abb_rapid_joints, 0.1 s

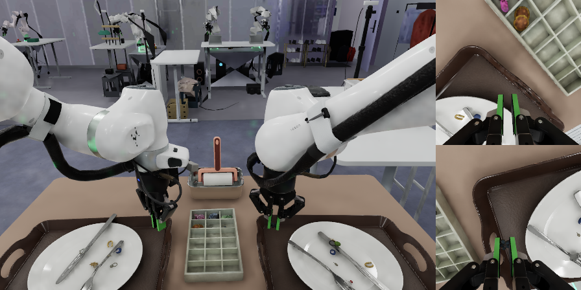R joints 5 3 25 -126 0 127 47, 454 -136 83, 0 1 -100, -27 -96 -1, 16. L joints -6 0 -22 -128 -2 127 14, 449 156 86, -3 0 -100, -66 -75 2, 14. Camera -99 -4 572, 90 1 -44, 1 -100 -1
T_ROB_R: MoveAbsJ [5.4,3.5,25.2,-125.9,-0.1,126.7,46.9], vmax, fine, tool0;
T_ROB_R: g_MoveTo 15.6;
T_ROB_L: MoveAbsJ [-6.0,0.4,-22.5,-128.2,-2.3,126.9,14.1], vmax, fine, tool0;
T_ROB_L: g_MoveTo 14.1;

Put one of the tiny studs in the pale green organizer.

T_ROB_R: MoveAbsJ [8.7,13.7,26.1,-113.4,-6.2,123.1,48.5], vmax, fine, tool0;
T_ROB_R: g_MoveTo 0.2;
T_ROB_L: MoveAbsJ [-4.3,-6.7,-19.4,-136.5,-5.5,127.8,35.1], vmax, fine, tool0;
T_ROB_L: g_MoveTo 13.6;
